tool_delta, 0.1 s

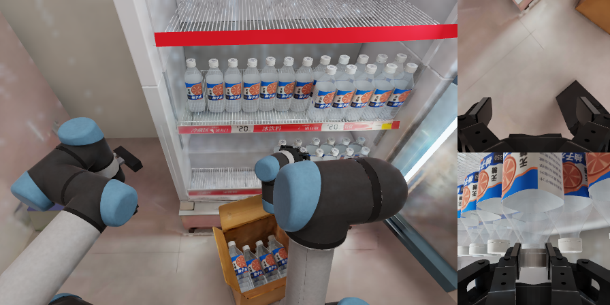R 282 730 657, 62 44 65, -72 0 69, 23. L -325 626 369, 0 100 -2, 77 -1 -64, 85. Camera 1216, -2 74 67, 100 2 0

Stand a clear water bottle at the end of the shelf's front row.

R502499500500500500477
